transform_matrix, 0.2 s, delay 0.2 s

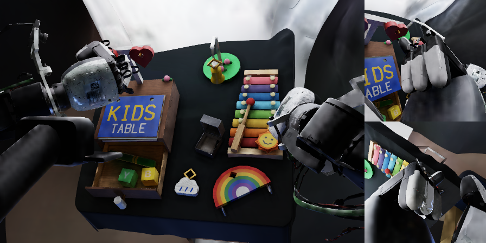R 320 -266 127, -16 -39 -91, -82 -46 34, 32, tips 12 96 75, 12 39 80, 17 73 10, 36 72 1, 51 71 -11. L 470 152 228, 64 12 -76, 20 -98 2, 60, tips 38 -113 76, 35 -27 80, 22 -73 14, 35 -72 0, 48 -70 -14. Camera -5 -194 724, 53 26 -80, 14 -97 -22
right matrix: 0.552 -0.819 -0.155 0.320 -0.796 -0.462 -0.392 -0.266 0.250 0.340 -0.907 0.127; gripper: 0.032; thumb: 0.012 0.096 0.075; index: 0.012 0.039 0.080; middle: 0.017 0.073 0.010; ring: 0.036 0.072 0.001; little: 0.051 0.071 -0.011
left matrix: 0.744 0.202 0.636 0.470 0.165 -0.979 0.118 0.152 0.647 0.017 -0.762 0.228; gripper: 0.060; thumb: 0.038 -0.113 0.076; index: 0.035 -0.027 0.080; middle: 0.022 -0.073 0.014; ring: 0.035 -0.072 0.000; little: 0.048 -0.070 -0.014

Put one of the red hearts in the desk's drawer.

right gripper: 0.037
left matrix: 0.598 0.043 0.800 0.495 0.023 -0.999 0.036 0.181 0.801 -0.003 -0.599 0.213; gripper: 0.066
